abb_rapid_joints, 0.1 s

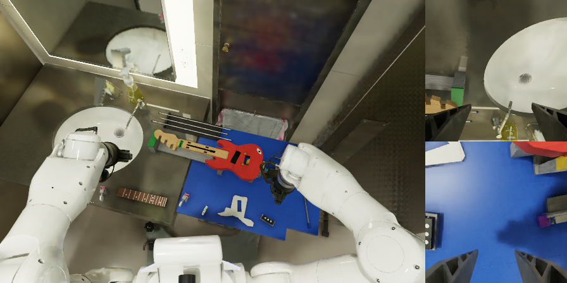R joints -100 51 89 -121 72 36 45, 319 -297 113, 3 -1 -100, 91 -41 3, 29. L joints -89 -83 97 -118 21 -36 5, 428 277 222, 41 7 -91, 8 99 11, 58. Camera 40 -39 1083, 44 -2 -90, -2 -100 1
T_ROB_R: MoveAbsJ [-100.5,51.4,88.6,-121.0,71.7,36.2,45.0], vmax, fine, tool0;
T_ROB_R: g_MoveTo 29.4;
T_ROB_L: MoveAbsJ [-89.2,-82.7,97.1,-117.8,21.0,-36.4,4.5], vmax, fine, tool0;
T_ROB_L: g_MoveTo 57.8;

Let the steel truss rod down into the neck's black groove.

T_ROB_R: MoveAbsJ [-96.1,48.9,82.7,-123.0,76.0,41.2,41.3], vmax, fine, tool0;
T_ROB_R: g_MoveTo 28.3;
T_ROB_L: g_MoveTo 58.9;
